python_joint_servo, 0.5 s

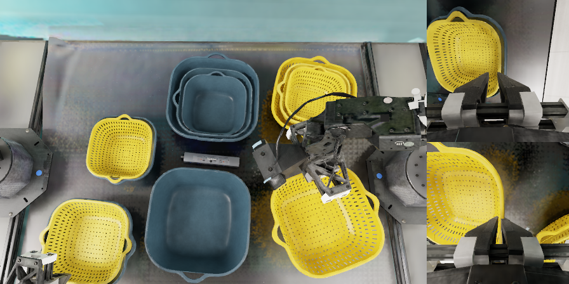R joints -6 -5 35 14 68 -32, -10 -199 113, -23 -11 -97, 91 32 -25, 2. L joints -59 -1 32 19 66 -63, -220 265 111, 22 -21 -95, -97 6 -24, 14. Camera -129 12 716, 29 -2 -96, 2 -100 3
right.servo_j([-0.111, -0.088, 0.610, 0.243, 1.194, -0.559])
right.gripper.move(0.002)
left.servo_j([-1.036, -0.023, 0.552, 0.326, 1.150, -1.092])
left.gripper.move(0.014)

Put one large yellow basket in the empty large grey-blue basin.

right.servo_j([-0.108, -0.115, 0.589, 0.236, 1.214, -0.547])
right.gripper.move(0.000)
left.servo_j([-1.038, -0.038, 0.535, 0.321, 1.158, -1.084])
